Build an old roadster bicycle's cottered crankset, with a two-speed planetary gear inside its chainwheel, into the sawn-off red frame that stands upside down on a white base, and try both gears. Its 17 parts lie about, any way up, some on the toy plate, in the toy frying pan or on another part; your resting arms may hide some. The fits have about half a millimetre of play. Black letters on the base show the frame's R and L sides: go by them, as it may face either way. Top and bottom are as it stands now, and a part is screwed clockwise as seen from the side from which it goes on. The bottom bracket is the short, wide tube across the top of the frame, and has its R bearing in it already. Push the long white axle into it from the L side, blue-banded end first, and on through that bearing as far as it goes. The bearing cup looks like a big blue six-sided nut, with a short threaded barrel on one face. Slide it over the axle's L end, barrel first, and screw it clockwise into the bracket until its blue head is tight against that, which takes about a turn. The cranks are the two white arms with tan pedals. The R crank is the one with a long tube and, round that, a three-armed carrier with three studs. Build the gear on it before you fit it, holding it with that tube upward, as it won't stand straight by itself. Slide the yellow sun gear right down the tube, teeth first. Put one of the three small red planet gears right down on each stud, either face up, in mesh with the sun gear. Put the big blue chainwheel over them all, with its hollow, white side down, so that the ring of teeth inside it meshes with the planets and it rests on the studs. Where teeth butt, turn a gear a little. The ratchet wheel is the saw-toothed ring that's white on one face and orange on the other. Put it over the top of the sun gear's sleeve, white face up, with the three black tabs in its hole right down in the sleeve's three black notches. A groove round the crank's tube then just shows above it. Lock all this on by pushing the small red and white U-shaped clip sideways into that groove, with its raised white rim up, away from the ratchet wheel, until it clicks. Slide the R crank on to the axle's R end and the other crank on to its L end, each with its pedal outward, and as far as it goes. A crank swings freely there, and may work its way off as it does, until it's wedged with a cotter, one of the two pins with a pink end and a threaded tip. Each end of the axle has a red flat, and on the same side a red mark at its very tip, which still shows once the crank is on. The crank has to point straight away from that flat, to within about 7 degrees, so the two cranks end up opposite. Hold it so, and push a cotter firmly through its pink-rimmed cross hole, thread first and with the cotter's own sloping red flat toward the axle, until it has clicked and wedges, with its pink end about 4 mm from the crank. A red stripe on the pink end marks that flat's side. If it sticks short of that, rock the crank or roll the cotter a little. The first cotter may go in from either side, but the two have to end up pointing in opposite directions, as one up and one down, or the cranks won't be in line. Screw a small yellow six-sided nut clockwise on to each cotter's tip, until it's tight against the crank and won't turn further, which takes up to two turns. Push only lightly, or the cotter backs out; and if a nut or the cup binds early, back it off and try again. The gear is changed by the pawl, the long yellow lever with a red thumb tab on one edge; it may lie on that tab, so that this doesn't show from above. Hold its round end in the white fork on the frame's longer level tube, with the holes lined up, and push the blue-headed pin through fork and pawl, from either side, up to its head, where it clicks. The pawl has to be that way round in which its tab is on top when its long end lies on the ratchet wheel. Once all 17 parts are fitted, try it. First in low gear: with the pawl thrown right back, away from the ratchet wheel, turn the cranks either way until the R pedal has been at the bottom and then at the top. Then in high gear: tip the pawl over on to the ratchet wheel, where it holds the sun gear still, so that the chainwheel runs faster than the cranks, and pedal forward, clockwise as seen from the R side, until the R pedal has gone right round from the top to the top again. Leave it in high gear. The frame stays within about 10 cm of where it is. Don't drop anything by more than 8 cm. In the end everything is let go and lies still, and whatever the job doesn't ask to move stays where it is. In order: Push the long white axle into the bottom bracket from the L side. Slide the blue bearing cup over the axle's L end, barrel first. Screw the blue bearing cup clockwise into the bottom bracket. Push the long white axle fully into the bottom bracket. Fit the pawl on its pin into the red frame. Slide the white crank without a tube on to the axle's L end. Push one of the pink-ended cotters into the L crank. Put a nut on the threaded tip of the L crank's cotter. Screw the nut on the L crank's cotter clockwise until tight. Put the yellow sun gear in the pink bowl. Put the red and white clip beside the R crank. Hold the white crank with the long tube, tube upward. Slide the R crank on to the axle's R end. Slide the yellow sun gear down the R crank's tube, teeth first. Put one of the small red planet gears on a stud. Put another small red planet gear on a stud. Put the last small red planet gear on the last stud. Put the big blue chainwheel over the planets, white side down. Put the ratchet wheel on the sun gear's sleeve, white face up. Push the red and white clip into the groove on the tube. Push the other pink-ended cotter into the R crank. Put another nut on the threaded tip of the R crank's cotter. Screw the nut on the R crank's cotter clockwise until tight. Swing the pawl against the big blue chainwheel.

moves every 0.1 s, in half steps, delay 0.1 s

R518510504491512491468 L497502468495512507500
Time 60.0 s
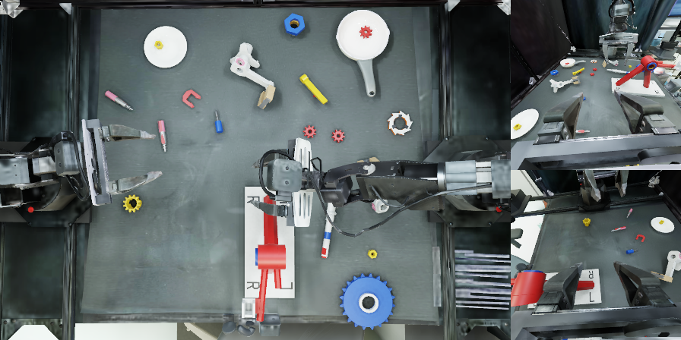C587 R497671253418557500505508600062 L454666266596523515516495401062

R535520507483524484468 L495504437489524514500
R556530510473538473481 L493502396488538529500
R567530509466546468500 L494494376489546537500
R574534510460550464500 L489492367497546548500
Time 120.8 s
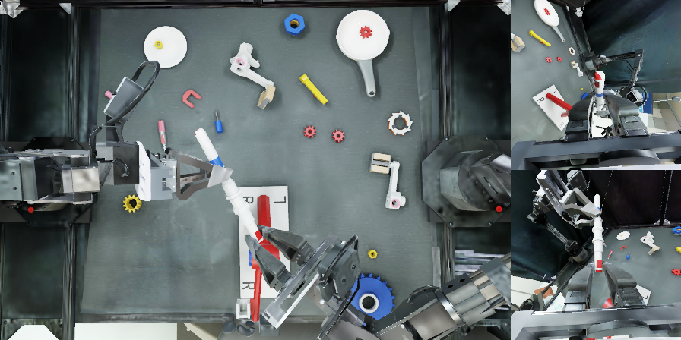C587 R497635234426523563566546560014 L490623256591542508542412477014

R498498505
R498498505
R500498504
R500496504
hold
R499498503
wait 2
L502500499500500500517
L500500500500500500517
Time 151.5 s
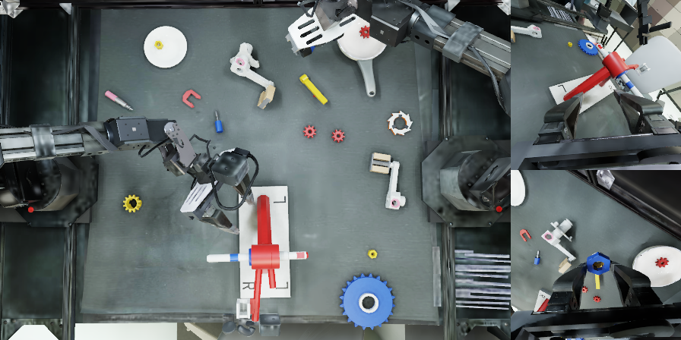C587 R525687324469595508582522554043 L494678235560545434455450426061

R516498362543456537490
R518502366546456533490
R517504368548456529490
R519506372551458526490
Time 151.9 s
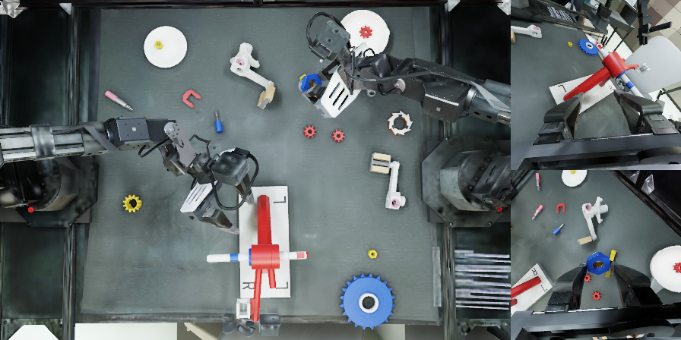C587 R527683301443579521555519581043 L494678235560545434455450426061

R520508376552458523490
R522510379555456520490
R521510382555454517490
R523512385555454515490
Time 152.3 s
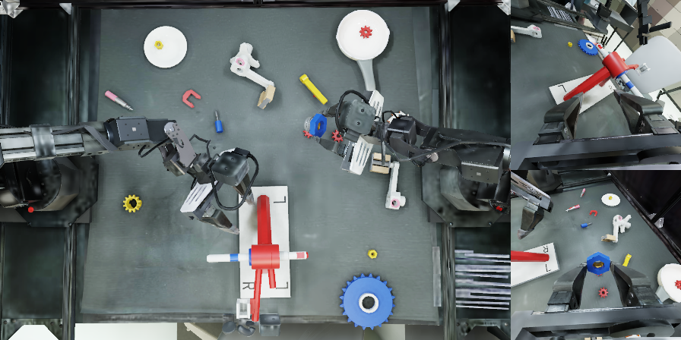C587 R529679280423558526528495596043 L494678235560545434455450426061

R522510388555456512490
R521512391557456512490
R524512392558456509490
R524514396563458509490
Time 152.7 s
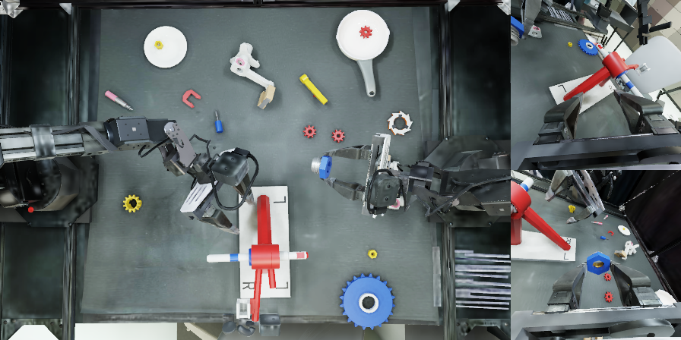C587 R532676259410539519503463593043 L494678235560545434455450426061

R523516399564460508490
R524514401567464509490
R522514402570466510490
R521510404572472515490
